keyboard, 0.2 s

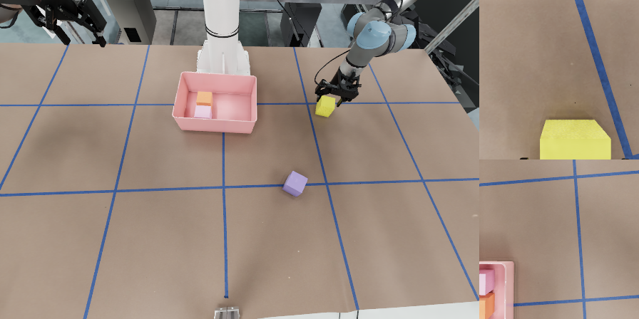R -378 342 473, 0 100 0, -100 0 2, 88. L 421 646 578, 0 100 0, -97 0 26, 87. Camera 698, 4 91 41, 100 -5 0

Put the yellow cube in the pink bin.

L> f2
